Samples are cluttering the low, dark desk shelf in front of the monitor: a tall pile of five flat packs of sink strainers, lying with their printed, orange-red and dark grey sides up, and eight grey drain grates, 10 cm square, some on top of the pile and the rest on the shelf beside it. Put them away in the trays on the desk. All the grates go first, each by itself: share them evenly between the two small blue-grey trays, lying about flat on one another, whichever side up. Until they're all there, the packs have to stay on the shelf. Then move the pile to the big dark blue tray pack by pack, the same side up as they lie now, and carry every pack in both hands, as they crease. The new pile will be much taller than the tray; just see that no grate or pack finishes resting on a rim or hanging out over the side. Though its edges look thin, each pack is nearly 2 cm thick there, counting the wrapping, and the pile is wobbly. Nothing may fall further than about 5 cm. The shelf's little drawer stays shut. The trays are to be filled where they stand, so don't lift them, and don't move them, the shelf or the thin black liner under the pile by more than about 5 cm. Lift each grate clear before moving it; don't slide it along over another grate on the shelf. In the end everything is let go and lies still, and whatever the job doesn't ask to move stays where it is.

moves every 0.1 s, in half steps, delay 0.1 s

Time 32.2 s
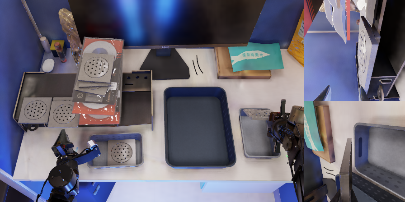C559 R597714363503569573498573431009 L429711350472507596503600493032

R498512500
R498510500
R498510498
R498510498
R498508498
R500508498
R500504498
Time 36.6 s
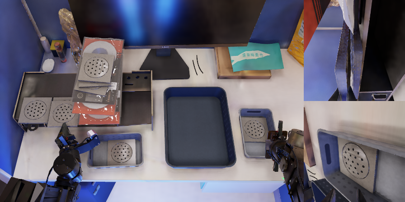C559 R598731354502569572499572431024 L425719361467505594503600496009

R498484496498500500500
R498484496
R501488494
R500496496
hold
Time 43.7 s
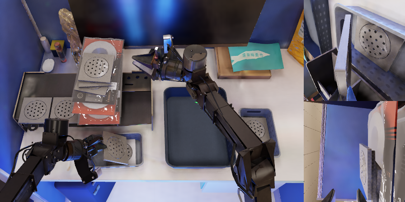C559 R484673391406504533507599509024 L463720343563569536430570490009

L517492514502514498492
L518490514502514496492
L517490512502512496492
L513490508505510494492
L512488503505508494492
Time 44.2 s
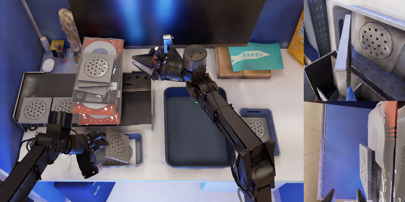C559 R484673391406504533507599509024 L464721345564570531428569492009

L512488503505506494492
L512486503505506494492
L512486503507506495492
L508490503505504494492
L504494502
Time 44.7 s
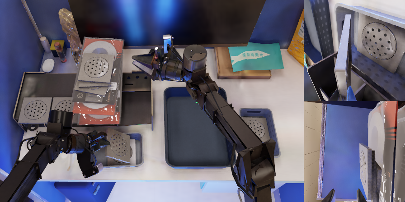C559 R484673391406504533507599509024 L465720345566569531429570494009

L502496502
hold
hold
R487510509 L507520505
R474520519500498500500 L513540508
R467532524500496500500 L517552506
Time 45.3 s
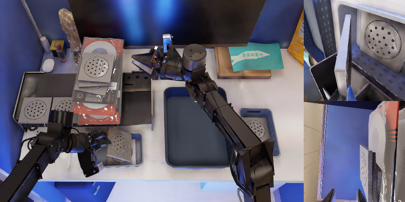C559 R483674393405503532507599510024 L467723346567567531430571496009

R463534522 L515550506500496500492
R465530520 L509536507
R465526520500498500500 L505526507
R472518515 L500514504
R479512508498498500500 L498510502
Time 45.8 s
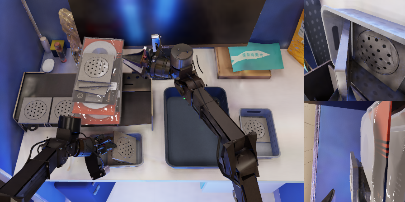C559 R475681398404503529506599511024 L469730347567567532431572496009

R483504506 L498506502498498504516
R483502504 L498506502498498504516
R483506504 L496506500498498504512
R481506504496500498500 L496508498
R483506504 L490512497
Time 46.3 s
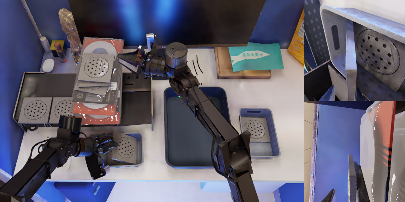C559 R471681399404502528506599512024 L469730347567567532430572496024

R488506503 L484516496
R490506503498500500500 L478522495
R489506505 L478524497
R488506503 L482526498
R486504500 L484528498
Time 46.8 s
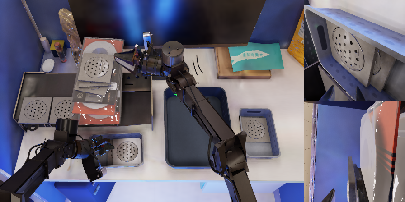C559 R469681400404502527505599511024 L465736346566568532429571494024

R486504500498500498500 L482526496
R488504503 L480520496
R492506503 L479506494
R496506502 L477494489
R496506502 L479472488500500498500
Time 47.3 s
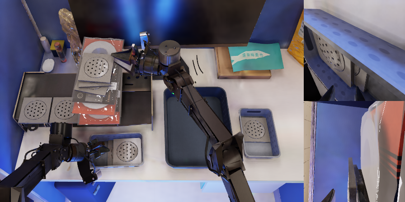C559 R467681400404503526506599511024 L459738345566568532429571494024

R498504502 L485456488
R498504502 L489456489500498498500
R498504502 L493472491
R498504500500500500476 L495478493
R498502500500500500476 L496478496
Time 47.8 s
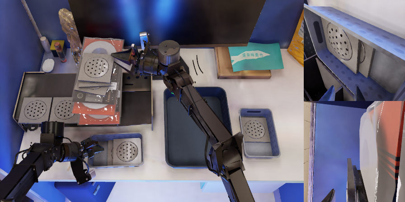C559 R467681400404503527506599511011 L457732344566568533430571493024

R500502500500500500490 L496474498
R500502500500500500492 L496478498
R500502500500500500492 L496480496
R500502500500500500492 L498480496
L498480496
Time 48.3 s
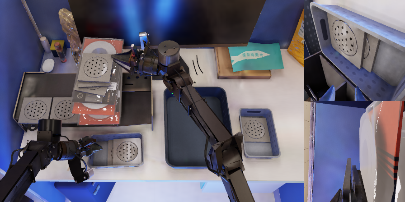C559 R467681400404503527506599511009 L457727344565568533430571493024

L498484496
L498488498
L500492498
L500494498
L500496498
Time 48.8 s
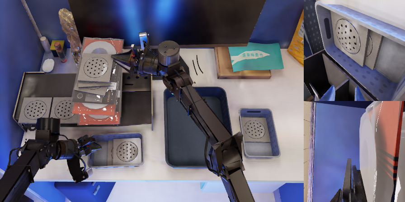C559 R467681400404503527506599511009 L456725343566568533430571493024

L500496498
L500496498
L500496498
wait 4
R500490498500498504492 L487496505504488496506
R500480498501498506492 L475494507509478493506
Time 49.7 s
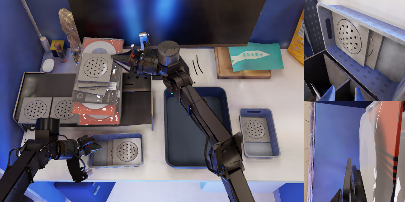C559 R467681400404503527506599511009 L456725343566567535431572493026

R507464495503500510492 L460492514511468489500
R513450491505500513492 L456490517514464485500
R542448485501508508492 L456488519516462484500
R567448480500516502492 L458486519516464484500
R558448487504514502492 L470488517511474489500
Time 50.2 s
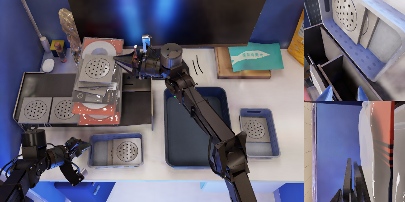C559 R472679397405504530505600504009 L446723345559556558442579483029

R559462491504518500492 L474488515511478491500
R566486485498520498492 L470492513509476491500
R573488482496522496492 L464492514511472491500
R550474490502516500492 L474494513509480495500
R553476490502516500492 L474492513509480495500
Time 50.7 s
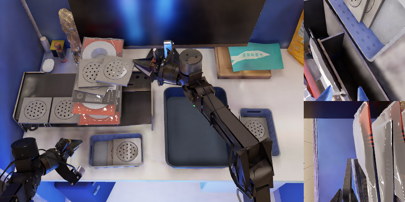C559 R487678394411509544509600498009 L440721347552548571450584480029

R564488485496520498492 L470494513509476493500
R573488482494522495492 L464492514509472491500
R552480490500516498492 L473492511509480493500
R552488490500516498492 L473490511509478493500
R560500485496518496492 L468492512509476493500
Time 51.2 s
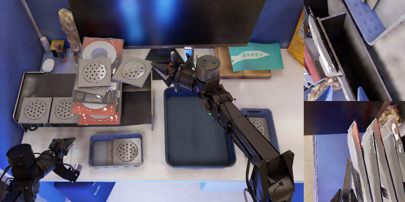C559 R500680390419517556513599490009 L434720348544541580458588478029

R570500484494520495492 L462490514511472491500
R551490492500516498492 L473492511509478495500
R549496492498516498492 L473490511509478493500
R556506484496516496492 L469488510511476493500
R568508484494520495492 L462488512513472491500
